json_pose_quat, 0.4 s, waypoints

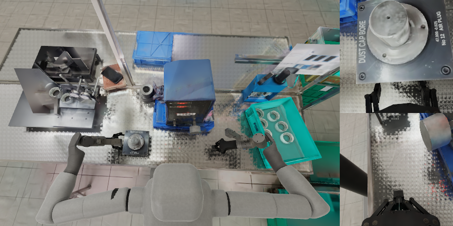R 272 -219 113, -4 85 -53, 95 -13 -28, 0. L 305 344 52, 18 -57 -80, -97 0 -22, 72. Camera 77 26 1145, 37 2 -93, 3 -100 -1
{"right": {"position": [0.272, -0.219, 0.113], "rotation": [0.403, -0.700, -0.524, -0.271], "gripper": 0.000}, "left": {"position": [0.305, 0.344, 0.052], "rotation": [0.133, 0.646, -0.696, 0.284], "gripper": 0.072}}

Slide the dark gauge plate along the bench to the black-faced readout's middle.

{"right": {"rotation": [0.402, -0.700, -0.524, -0.271]}, "left": {"position": [0.299, 0.277, 0.053], "rotation": [0.168, 0.631, -0.692, 0.309]}}
